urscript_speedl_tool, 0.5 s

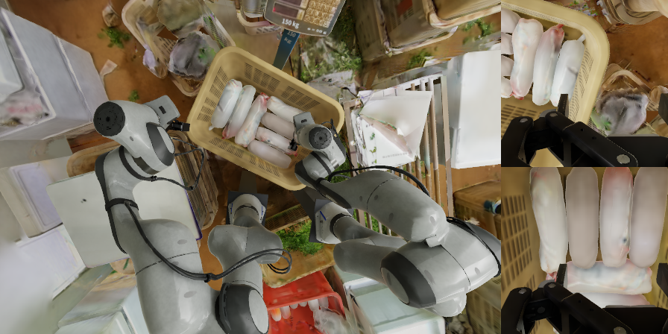R 215 976 -28, 0 100 0, -46 0 -89, 87. L -277 764 17, 1 100 0, -98 1 20, 87. Camera 1051, 0 98 -18, 100 0 0

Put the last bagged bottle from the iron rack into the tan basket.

speedl(in_tool([0.094, 0.072, -0.253, 0.00, 0.00, 0.07]), a=5) # right
rq_move(0) # right
speedl(in_tool([0.000, 0.000, 0.000, 0.00, 0.00, 0.00]), a=5) # left
rq_move(0) # left
